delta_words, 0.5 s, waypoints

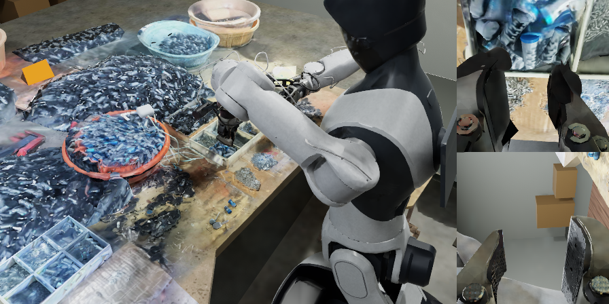R 170 776 1138, -67 9 -74, 6 100 6, 35. L 5 842 1040, 0 100 1, 57 0 82, 20. Camera 928, 0 65 76, 100 -1 0

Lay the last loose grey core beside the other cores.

R right 0 tipaway 0 open 1 L right 2 down 39 near 2 tipright 1 open 1
